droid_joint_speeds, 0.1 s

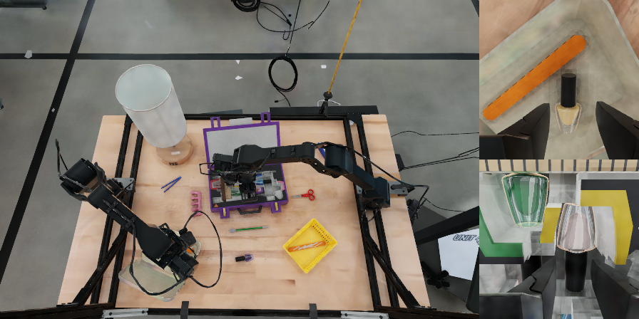R joints -8 137 108 -61 0 -15, 67 -10 20, 0 0 -100, 99 13 0, 23. L joints -38 103 65 -52 0 -72, -196 222 59, 0 0 -100, -83 -56 0, 33. Camera -299 4 1055, 41 1 -91, 1 -100 -1

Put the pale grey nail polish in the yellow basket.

[0.00, -0.01, -0.01, 0.00, -0.01, -0.02, 0.74, 0.00, 0.00, 0.00, 0.00, 0.00, 0.00, 0.59]
